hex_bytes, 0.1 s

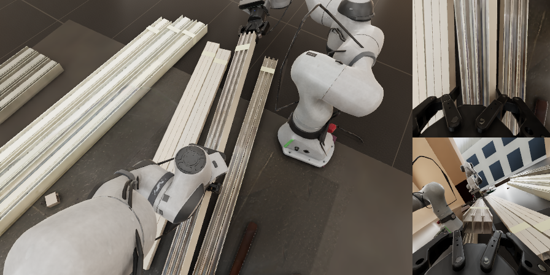R 191 738 870, -31 16 -94, -82 46 35, 64. L -19 828 241, 5 99 12, 94 0 -33, 88. Camera 886, 0 88 47, 100 0 0

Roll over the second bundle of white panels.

7EA8017FD7FB76969FB9B8027FA7FD800800800015
